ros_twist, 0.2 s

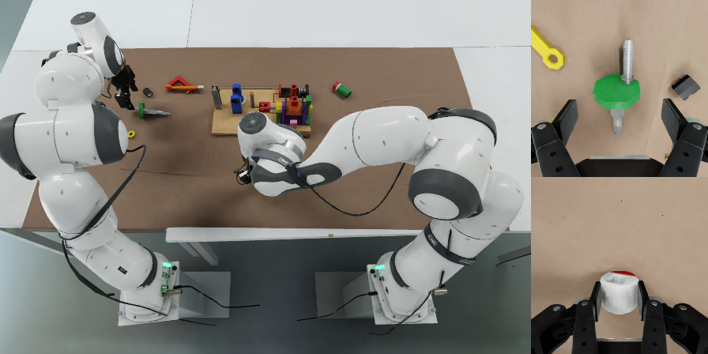R 281 42 32, 0 0 -100, 40 -91 0, 40. L 577 503 91, -1 -2 -100, 100 2 -1, 82. Camera -179 1 1049, 42 2 -91, 0 -100 -2

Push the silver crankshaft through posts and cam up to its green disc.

right_twist: {linear: {x: 0.000, y: 0.000, z: 0.000}, angular: {x: 0.00, y: 0.00, z: 0.00}}
right_gripper: {position: 0.000}
left_twist: {linear: {x: -0.002, y: -0.003, z: -0.019}, angular: {x: 0.00, y: 0.00, z: 0.00}}
left_gripper: {position: 0.082}
